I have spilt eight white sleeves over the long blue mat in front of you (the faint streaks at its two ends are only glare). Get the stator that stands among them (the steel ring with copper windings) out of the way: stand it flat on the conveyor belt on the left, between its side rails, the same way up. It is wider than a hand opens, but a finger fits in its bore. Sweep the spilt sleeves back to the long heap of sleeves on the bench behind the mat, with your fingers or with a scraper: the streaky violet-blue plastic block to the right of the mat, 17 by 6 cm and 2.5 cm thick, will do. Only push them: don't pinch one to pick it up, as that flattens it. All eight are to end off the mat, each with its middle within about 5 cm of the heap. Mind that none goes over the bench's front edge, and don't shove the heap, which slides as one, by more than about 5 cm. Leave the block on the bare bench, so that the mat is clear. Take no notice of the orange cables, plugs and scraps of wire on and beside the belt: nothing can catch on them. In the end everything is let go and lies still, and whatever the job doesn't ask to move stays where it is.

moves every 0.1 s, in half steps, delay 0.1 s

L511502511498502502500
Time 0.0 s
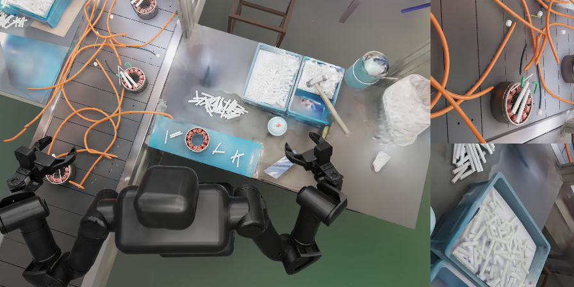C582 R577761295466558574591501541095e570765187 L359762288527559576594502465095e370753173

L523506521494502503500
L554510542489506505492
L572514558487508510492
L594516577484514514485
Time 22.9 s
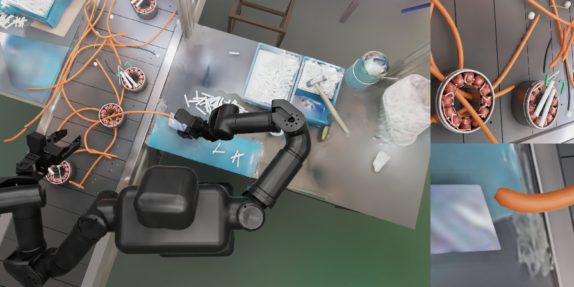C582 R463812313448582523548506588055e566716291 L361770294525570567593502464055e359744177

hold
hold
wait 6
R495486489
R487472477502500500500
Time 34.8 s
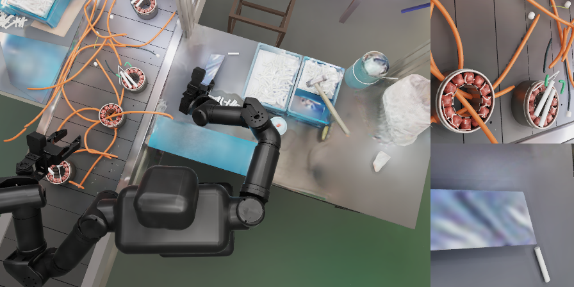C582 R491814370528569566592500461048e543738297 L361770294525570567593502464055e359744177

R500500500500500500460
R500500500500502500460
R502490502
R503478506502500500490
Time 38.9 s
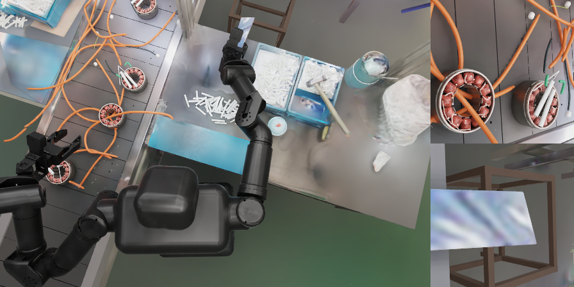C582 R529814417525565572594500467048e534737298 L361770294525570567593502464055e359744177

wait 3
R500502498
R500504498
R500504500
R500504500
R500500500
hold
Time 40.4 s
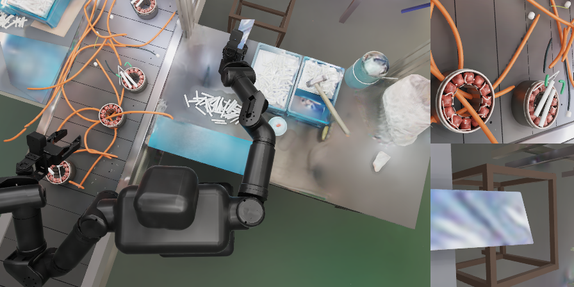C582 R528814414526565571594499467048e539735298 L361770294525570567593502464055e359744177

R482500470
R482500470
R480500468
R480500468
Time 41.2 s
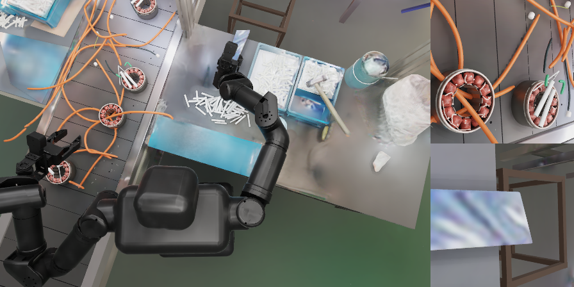C582 R522814399526565571594500467048e551732296 L361770294525570567593502464055e359744177

R473500447
R473500447
R473500447498498500490e525508489
R475500447e523510487
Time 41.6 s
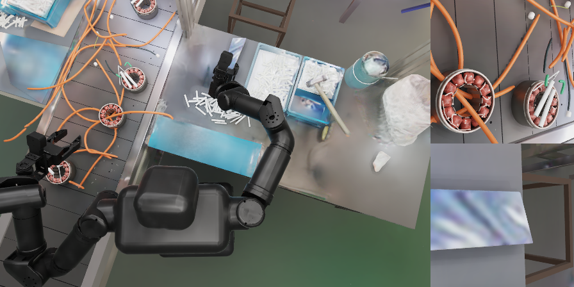C582 R517814388525565571595499467048e556732294 L361770294525570567593502464055e359744177

R475500447
R473500447
R473500447
R477500446
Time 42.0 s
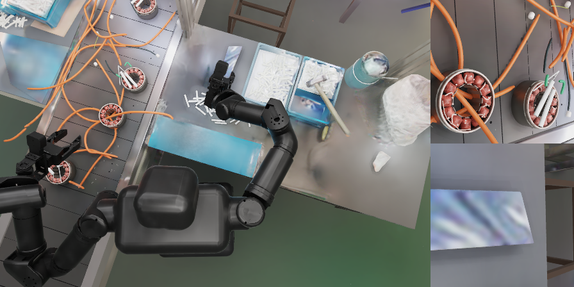C582 R513814378525566571594499467048e559733293 L361770294525570567593502464055e359744177

R478500450
R480500456498500502490
R481500460
R483500462498500502490
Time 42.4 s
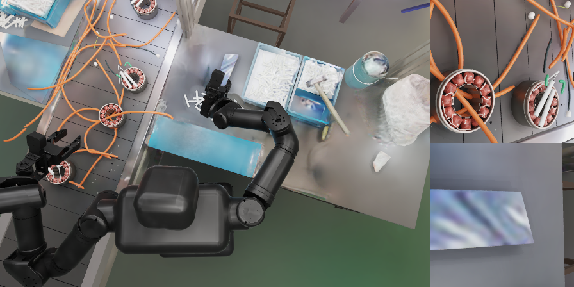C582 R509814368525567570594500467048e560734292 L361770294525570567593502464055e359744177

R486502466
R488500469498500500490
R494500483
R497500494
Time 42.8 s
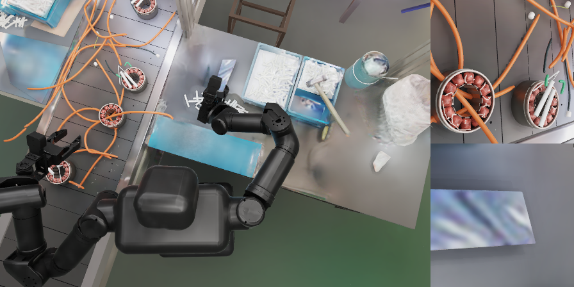C582 R507814363524568570595500467048e560735291 L361770294525570567593502464055e359744177

hold
hold
R500500500500500502523
R500500500500500500523
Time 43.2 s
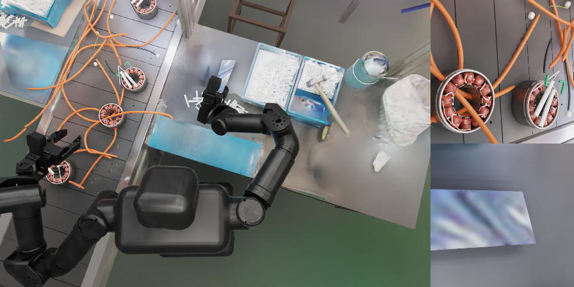C582 R506814363524568569595500468048e560735291 L361770294525570567593502464055e359744177

R500500500500500500521
R498500500500500500510
hold
hold
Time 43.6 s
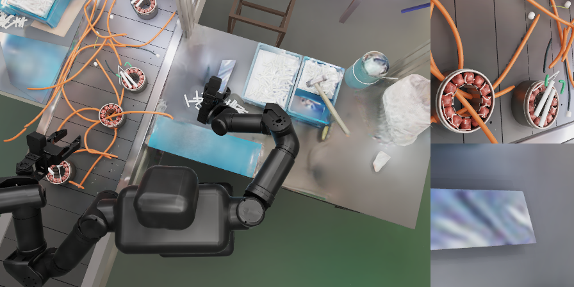C582 R506814362524568569595500468070e561734291 L361770294525570567593502464055e359744177

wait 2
R500484496
R499466494
R498432484
R497410474
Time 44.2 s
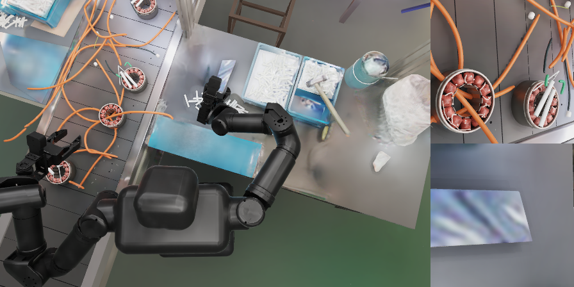C582 R507810361525568569594499467070e562732291 L361770294525570567593502464055e359744177

R500402450
R503404427
R505412413e536442483
R505416409e515408494
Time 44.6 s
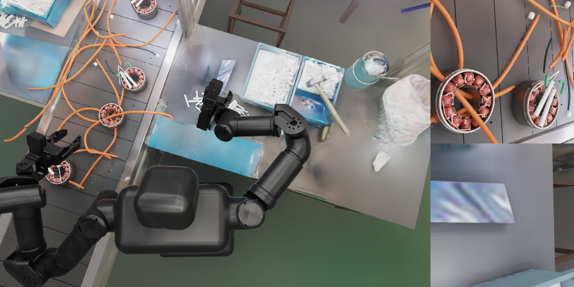C582 R508790347525568569594500467070e569721289 L361770294525570567593502464055e359744177

R510434418
R510444430
R508460453e478416503
R506470467
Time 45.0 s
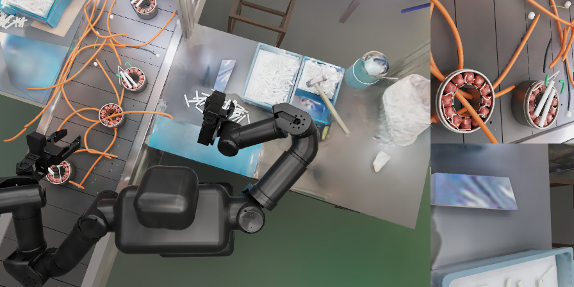C582 R509778333524568569594500467070e569705289 L361770294525570567593502464055e359744177

R504486483
R501496494
hold
hold
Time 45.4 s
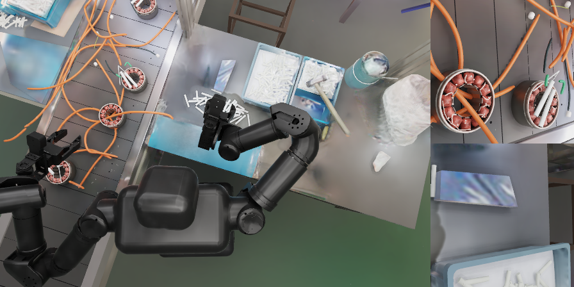C582 R509777332524568569595500468070e567700288 L361770294525570567593502464055e359744177

hold
hold
hold
hold
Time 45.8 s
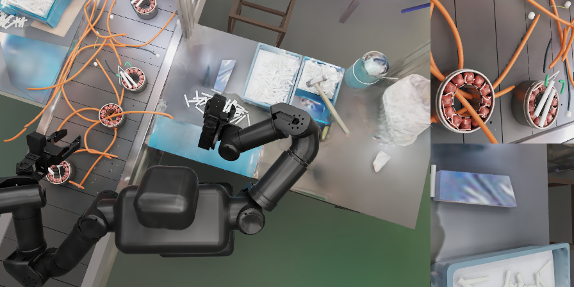C582 R510777332524568569595500468070e567700288 L361770294525570567593502464055e359744177

hold
hold
hold
hold
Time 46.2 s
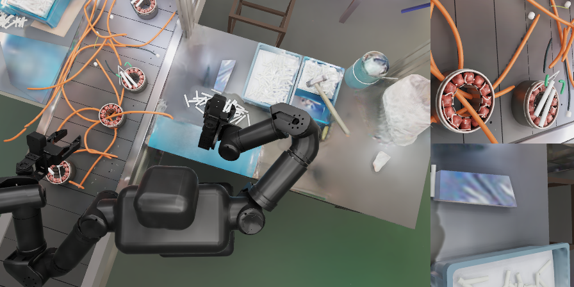C582 R510777332524568569595500468070e567700288 L361770294525570567593502464055e359744177

hold
hold
hold
hold
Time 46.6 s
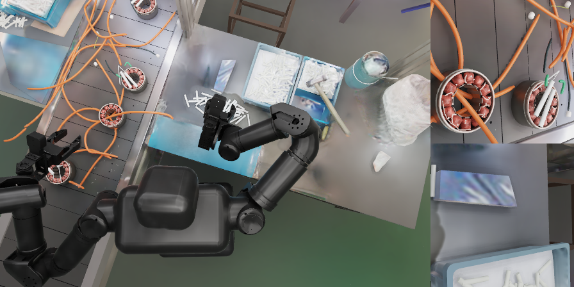C582 R510777332524568569595500468070e567700288 L361770294525570567593502464055e359744177

done
